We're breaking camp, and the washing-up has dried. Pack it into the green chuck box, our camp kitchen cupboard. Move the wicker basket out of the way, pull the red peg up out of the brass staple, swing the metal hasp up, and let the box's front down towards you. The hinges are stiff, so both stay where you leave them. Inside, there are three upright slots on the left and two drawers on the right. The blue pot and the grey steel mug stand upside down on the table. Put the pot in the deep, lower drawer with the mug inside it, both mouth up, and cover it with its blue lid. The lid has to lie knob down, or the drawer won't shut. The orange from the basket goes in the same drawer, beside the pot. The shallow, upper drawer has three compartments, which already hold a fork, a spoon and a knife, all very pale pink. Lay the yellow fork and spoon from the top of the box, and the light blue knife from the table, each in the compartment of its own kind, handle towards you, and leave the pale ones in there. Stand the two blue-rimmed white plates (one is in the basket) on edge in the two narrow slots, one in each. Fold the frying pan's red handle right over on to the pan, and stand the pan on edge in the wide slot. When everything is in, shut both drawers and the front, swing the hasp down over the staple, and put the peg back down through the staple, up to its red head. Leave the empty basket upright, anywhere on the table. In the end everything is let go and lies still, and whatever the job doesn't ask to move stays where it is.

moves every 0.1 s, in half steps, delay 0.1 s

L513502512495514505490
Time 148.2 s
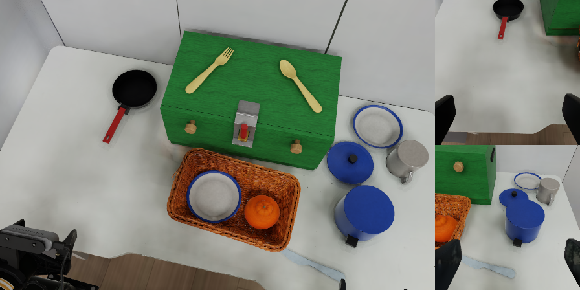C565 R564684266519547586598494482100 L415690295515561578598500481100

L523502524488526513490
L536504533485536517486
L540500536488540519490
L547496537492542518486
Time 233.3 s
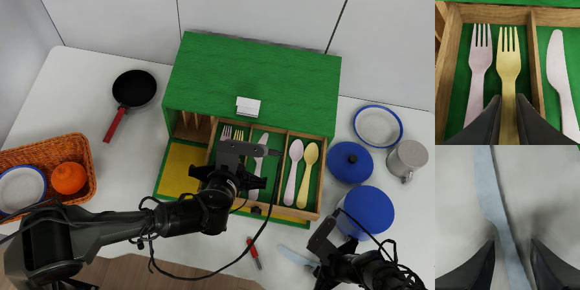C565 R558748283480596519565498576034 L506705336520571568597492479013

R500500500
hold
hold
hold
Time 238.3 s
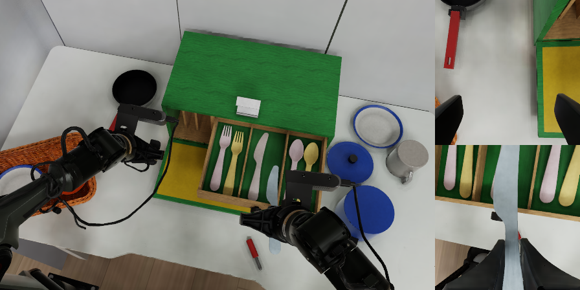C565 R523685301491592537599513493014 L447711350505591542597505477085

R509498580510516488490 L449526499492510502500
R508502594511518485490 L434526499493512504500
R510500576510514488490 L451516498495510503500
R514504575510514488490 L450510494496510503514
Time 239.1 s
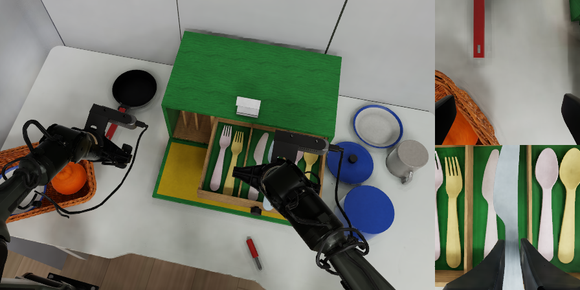C565 R524691323509591541597501478014 L429716350505593535595506468098

R509490523507502496490 L435504481492510500500
R507486515506502499490 L436504479490510500500
R507486515506500499490 L433502475489512496500
R505486513506500499490 L432498476490512492500
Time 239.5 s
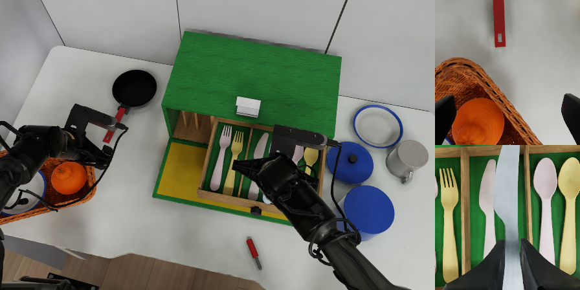C565 R525692325511590541597499476014 L419716349507595532593506464098

R505488513 L428496478493516485500
R504490511 L433494483498516480500
R504494507 L444504475499518476500
R503498504 L454518467499516474500
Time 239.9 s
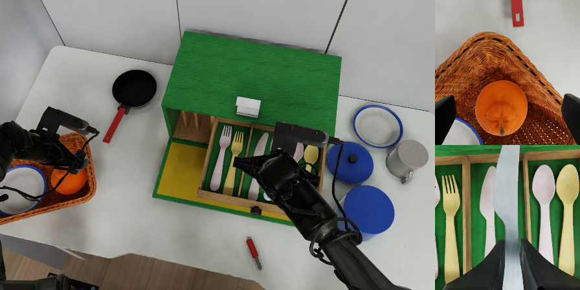C565 R525690327511589543597500475014 L406716346515595528591498458098

L473520469497512478500
L490524463496510482500
L502526459495508485500
L505526458495506485500
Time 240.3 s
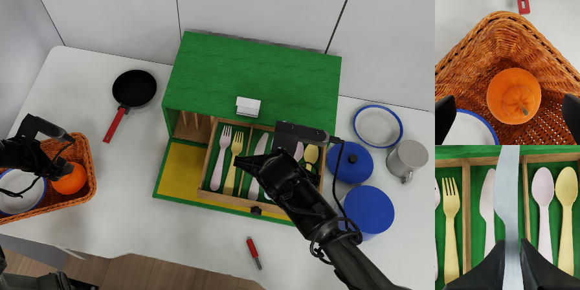C565 R526690327511589544597500475014 L399718343525593528588490453098

L507524464495504487500
L510520469496504489500
L510518471496504489500
L509516474496502489500
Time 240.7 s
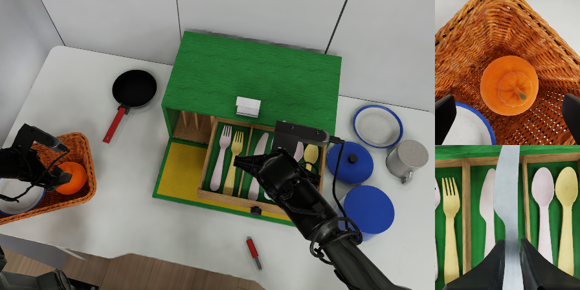C565 R526690327511589544597500475014 L398721338530592527586487451098

L509516474496502489500
L511516473494502489500
L512514477494502491500
L515510483496502493500
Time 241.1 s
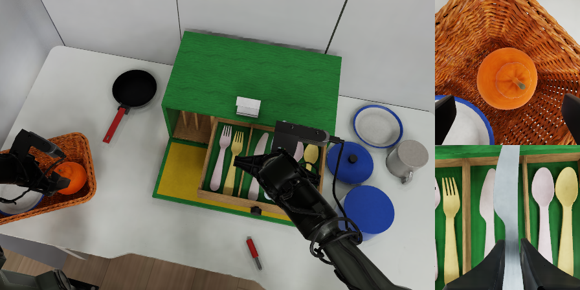C565 R526690327511589544597500476014 L397722336532591526585485450098

L514508487496502493500
L514506489496500493500
L512506489496500493500
L514504489496500493500
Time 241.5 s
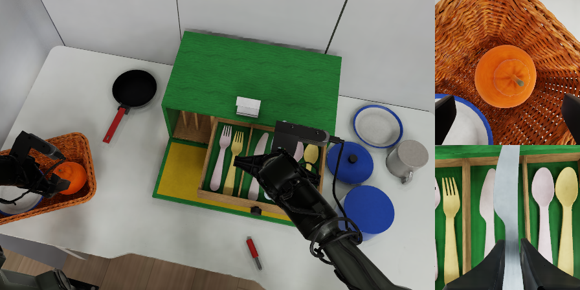C565 R526690327511589544597500476014 L397723335533591526585484450098

L512504489497500495500
L507502494
L504502497
hold
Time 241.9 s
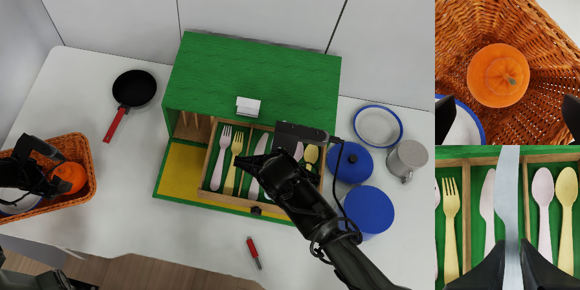C565 R526690327511589544597500476014 L398723334535590525584481450098

hold
R498510502505502497490 L496512509
R499520506509504492490 L490522520
R498532502511504494490 L493532524
R495538497509502496490 L494532528
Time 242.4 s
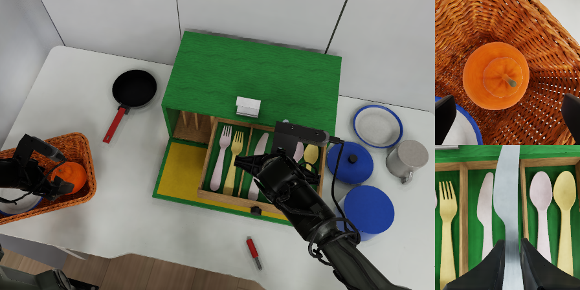C565 R526692328514587546597498475014 L399726334537590523584478451098

R494536491 L498530529505500505500
R494530489502500500490 L505532525505500505500
R494526489494502501490 L509534523
R494526491488502502490 L510536518
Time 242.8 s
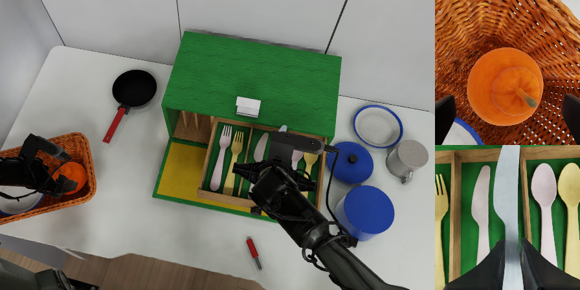C565 R526698327516586548597497474014 L399732337537590524584479451098

R496522493488502502490 L507526513
R494520493484500503490 L506522511
R499516496482502504490 L506520511
R499514496480502504490 L506520511
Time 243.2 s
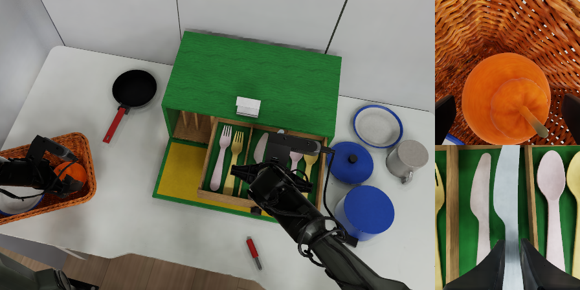C565 R525701327515589544597496475014 L400736339536590524585479451098

R501512494482502504490 L504518509
R501514494480502504490 L502510508
R499516494478502505490 L499506506
R499518494477502505490 L499502504
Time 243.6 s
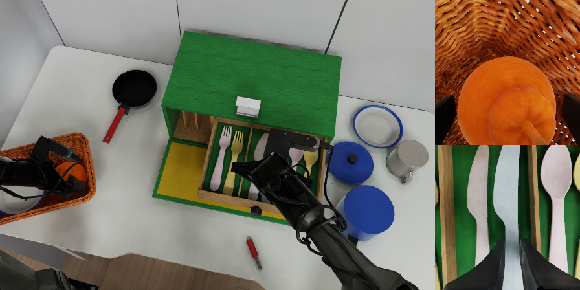C565 R525703328513593535597496475014 L401738339536590524585479451098

R498514492482500504490 L499502504
R498508490488500502490 L499502504
R498502490494502501490 L499502504
R498498492
